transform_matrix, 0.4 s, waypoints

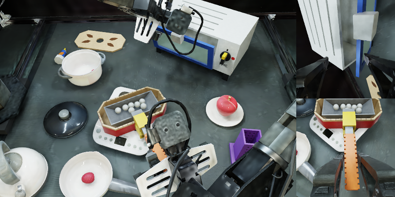R -181 -5 85, 74 35 -57, 43 -90 0, 21. L 197 -30 149, 61 -40 -68, -57 38 -73, 62. Camera -425 2 559, 63 2 -77, 1 -100 -2
right matrix: 0.520 0.427 0.740 -0.181 0.244 -0.904 0.351 -0.005 0.819 -0.002 -0.574 0.085; gripper: 0.021
left matrix: -0.553 -0.570 0.608 0.197 -0.833 0.378 -0.404 -0.030 0.000 -0.729 -0.684 0.149; gripper: 0.062

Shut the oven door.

right matrix: 0.519 0.427 0.740 -0.181 0.244 -0.904 0.351 -0.005 0.819 -0.002 -0.574 0.085; gripper: 0.000
left matrix: -0.553 -0.551 0.625 0.214 -0.833 0.361 -0.419 -0.040 0.005 -0.753 -0.658 0.158
